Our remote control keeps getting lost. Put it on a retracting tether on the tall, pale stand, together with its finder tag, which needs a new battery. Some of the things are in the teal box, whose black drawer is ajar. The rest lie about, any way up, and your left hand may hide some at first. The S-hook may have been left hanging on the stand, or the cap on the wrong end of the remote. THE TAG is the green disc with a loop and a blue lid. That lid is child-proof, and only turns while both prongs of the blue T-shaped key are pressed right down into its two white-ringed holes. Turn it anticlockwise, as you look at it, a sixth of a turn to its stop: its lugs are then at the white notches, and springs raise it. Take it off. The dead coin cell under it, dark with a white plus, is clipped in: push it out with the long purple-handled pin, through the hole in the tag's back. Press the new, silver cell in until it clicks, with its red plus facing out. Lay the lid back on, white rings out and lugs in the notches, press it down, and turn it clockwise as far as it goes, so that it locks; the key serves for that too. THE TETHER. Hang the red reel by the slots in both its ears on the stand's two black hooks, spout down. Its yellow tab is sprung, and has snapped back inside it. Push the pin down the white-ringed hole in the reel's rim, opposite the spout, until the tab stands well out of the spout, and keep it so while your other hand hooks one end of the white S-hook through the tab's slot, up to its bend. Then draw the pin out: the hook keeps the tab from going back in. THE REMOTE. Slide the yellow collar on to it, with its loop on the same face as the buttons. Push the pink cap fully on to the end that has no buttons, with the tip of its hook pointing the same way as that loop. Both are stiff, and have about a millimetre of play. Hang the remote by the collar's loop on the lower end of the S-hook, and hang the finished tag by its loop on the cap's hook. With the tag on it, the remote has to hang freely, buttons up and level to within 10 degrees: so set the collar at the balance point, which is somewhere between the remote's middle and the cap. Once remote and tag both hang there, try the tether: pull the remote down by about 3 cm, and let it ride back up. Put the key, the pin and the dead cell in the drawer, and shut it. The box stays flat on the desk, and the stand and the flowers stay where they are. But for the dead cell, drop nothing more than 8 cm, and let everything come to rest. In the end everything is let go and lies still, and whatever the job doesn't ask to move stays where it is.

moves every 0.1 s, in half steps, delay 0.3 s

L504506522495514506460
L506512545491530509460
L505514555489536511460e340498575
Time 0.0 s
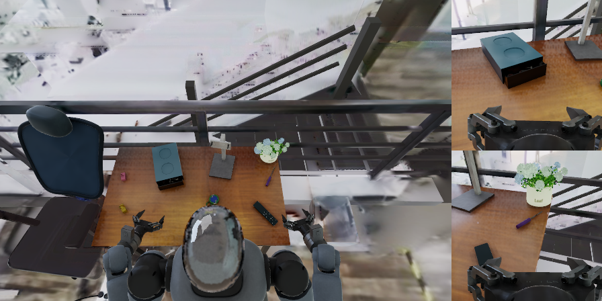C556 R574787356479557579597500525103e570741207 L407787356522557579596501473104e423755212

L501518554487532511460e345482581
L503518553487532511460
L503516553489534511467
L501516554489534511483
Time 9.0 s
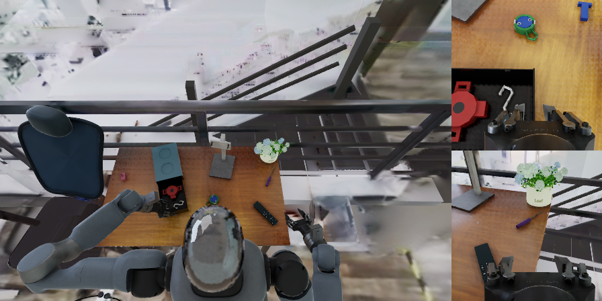C556 R574787356479557579597500525067e571741208 L428806363549586513526500403031e350705280

R444512517500472502500 L504440498500502498500
R452512515502476502500 L504442502
R460512514502480500500 L533470495503502490500
R450514515500476500500e563492534 L562484484502504482500
R448512517500474502500e570492541 L566490478502506480500
R450514515500474502500 L568498481504506478500
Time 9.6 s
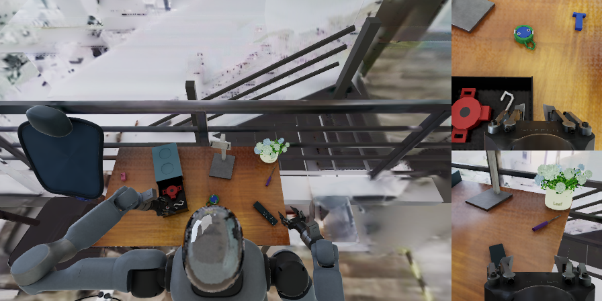C556 R565789359467557576592500539067e579741212 L430797362550585513525500403031e349701278

R448514517500474502500 L570504481504506478500
R450514519502476500500 L570506479502506478500
R450512517502476500500 L570508481502506478500
R448514515500474502500 L570512479502506478500
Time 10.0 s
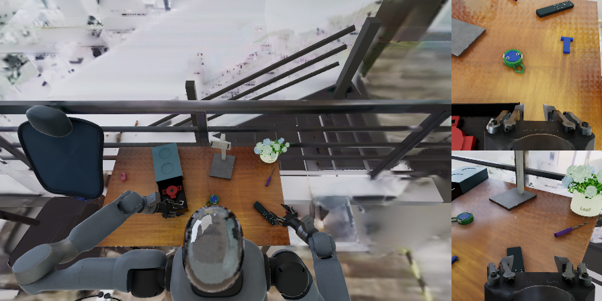C556 R554791362453556568583501556067e590741220 L443796359563577513522499402031e349703279

R450512517500474502500e550504565 L566514480504506480500
R450514519502474500500 L564518482504504480500
R448514517502474500500 L566520482502504480500e514570497
R450514517500476500500 L564522482502504480500e517576496
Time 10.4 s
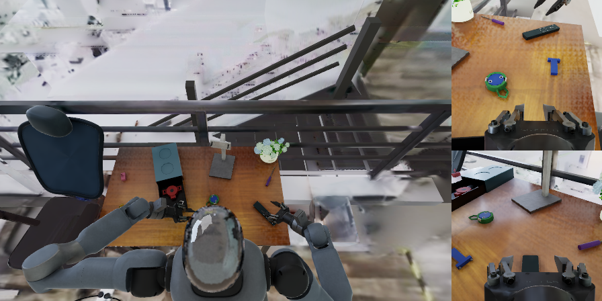C556 R545793365442555560573502568067e598743229 L456797355573567512518498402031e350710280

R452512519500476500500 L562522484504504478500
R450512519502474502500 L562526486504504480500
R452512519502474502500 L560530484502504482500
R452514519500474500500 L560530486502504480500
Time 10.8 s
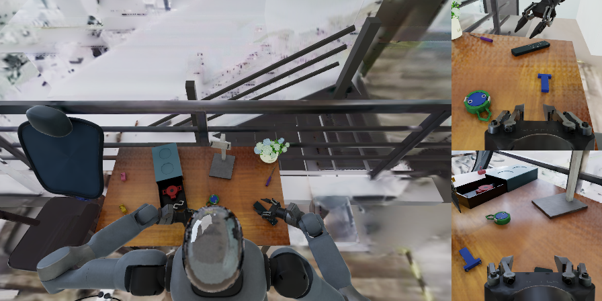C556 R532796368431554547558502582067e607746245 L472801351584553511513499401031e353724281

R452512521502474500500 L560534486502504480500
R452512521502476500500 L558536486502504482500
R446514523500474500500 L531524491501502490500
R437514524502468502500 L504512498e511518491
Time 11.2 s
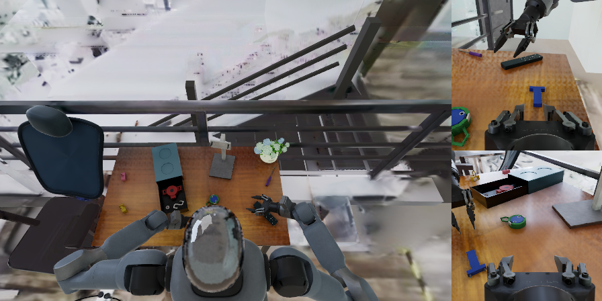C556 R521799371422553533541502591067e609750261 L485806347591540509510500400031e358738281

R454510522502478502500 L496504504e505508492
R455512524500478502500
R442516520500470500500
R453510524502478500500
